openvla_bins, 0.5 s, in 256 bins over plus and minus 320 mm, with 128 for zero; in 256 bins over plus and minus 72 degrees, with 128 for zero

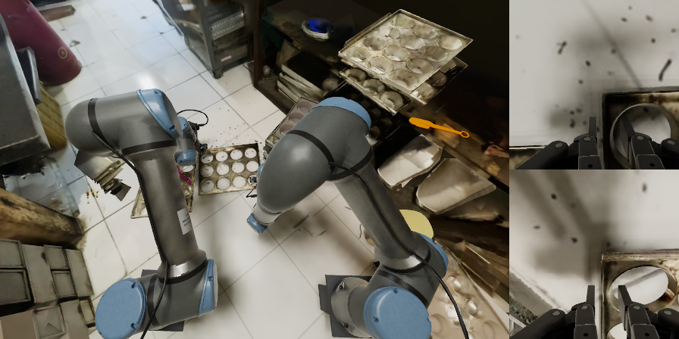R 41 54 1052, -2 16 99, -99 11 -4, 23. L -308 -89 1134, -1 29 96, 99 -11 4, 24. Camera 1005, -1 -45 -89

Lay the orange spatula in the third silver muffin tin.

141 123 81 126 122 116 68 129 127 84 128 134 127 97
